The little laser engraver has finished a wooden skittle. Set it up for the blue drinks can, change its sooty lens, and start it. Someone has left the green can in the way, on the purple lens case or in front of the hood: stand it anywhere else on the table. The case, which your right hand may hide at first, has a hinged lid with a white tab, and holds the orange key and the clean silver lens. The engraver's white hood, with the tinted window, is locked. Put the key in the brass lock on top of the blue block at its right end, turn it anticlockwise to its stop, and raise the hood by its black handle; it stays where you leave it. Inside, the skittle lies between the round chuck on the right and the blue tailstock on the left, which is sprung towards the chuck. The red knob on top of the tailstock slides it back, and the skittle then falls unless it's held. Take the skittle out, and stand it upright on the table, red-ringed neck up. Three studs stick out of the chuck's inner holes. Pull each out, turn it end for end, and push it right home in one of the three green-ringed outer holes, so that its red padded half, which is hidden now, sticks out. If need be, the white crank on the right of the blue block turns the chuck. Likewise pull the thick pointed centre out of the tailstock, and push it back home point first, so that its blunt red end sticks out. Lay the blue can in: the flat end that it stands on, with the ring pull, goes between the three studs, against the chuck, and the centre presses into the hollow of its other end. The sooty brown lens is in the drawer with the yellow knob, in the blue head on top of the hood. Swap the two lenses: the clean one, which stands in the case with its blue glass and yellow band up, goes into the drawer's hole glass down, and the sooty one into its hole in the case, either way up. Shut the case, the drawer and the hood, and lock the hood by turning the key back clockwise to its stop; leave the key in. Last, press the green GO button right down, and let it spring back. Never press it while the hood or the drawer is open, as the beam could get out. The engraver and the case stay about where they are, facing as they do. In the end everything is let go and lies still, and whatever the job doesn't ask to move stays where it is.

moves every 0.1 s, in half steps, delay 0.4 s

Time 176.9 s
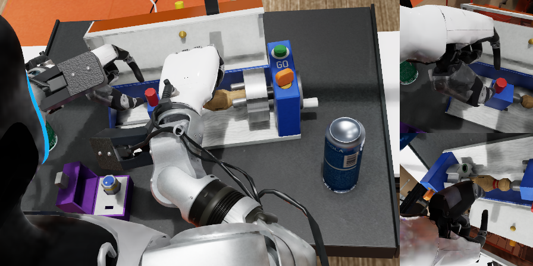C554 R475661380509588547495453588028e500636302 L453660382558581508500509400034e407633315

R488524497
R486524497
R486522497
R485516494
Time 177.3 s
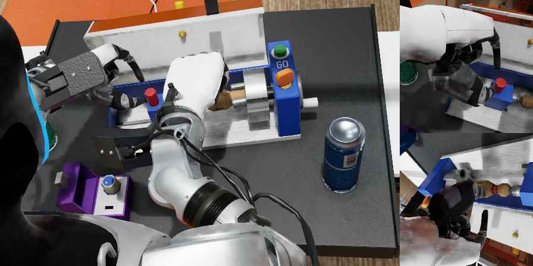C554 R476664382510588547498453588028e498636302 L453660382558581508500509400034e407633315

R485510494
R483506492
R483506492
R483504492
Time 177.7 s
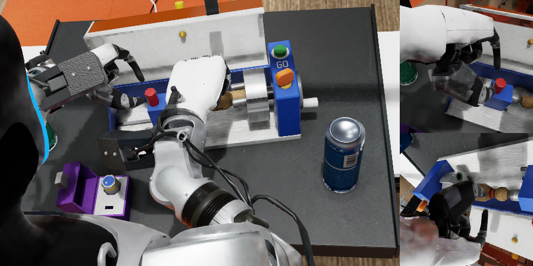C554 R477667382510588546498454589028e497636302 L453660382558581508500509400034e407633315

R483504492
R485504492
R489500495
R492500497
